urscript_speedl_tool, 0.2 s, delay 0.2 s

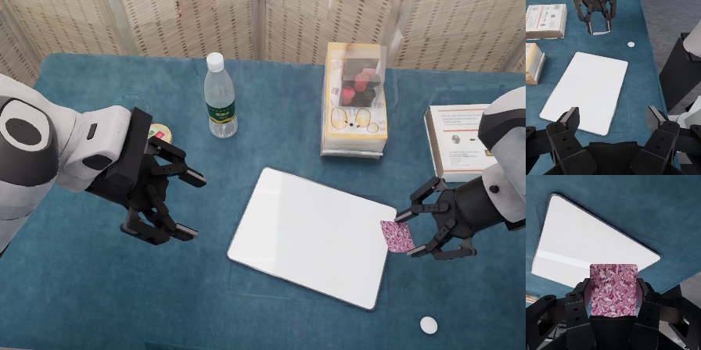R 251 713 302, -63 77 -7, 23 10 -97, 50. L -98 578 287, 70 71 -5, -8 0 -100, 75. Camera 832, 0 86 51, 100 0 0

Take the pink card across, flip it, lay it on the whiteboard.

speedl(in_tool([-0.133, -0.026, 0.051, 0.21, -0.65, 0.16]), a=5) # right
rq_move(227) # right
speedl(in_tool([0.015, -0.033, 0.094, 0.01, 0.60, -0.01]), a=5) # left
rq_move(30) # left
